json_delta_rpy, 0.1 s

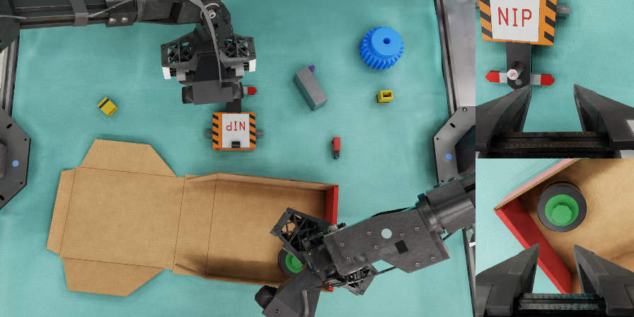R -159 -125 91, -1 -2 -100, 59 80 -2, 35. L 138 42 68, -18 -1 -98, -10 100 1, 43. Camera -160 13 786, 22 -2 -98, -1 -100 2

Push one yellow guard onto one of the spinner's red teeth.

{"right": {"position": {"x": 6.8, "y": -2.3, "z": 2.1}, "rotation": {"roll": 0.4, "pitch": 0.4, "yaw": 0.3}, "grip": 0.55}, "left": {"position": {"x": 4.3, "y": 7.1, "z": -0.8}, "rotation": {"roll": 0.0, "pitch": 0.9, "yaw": 1.1}, "grip": 0.67}}
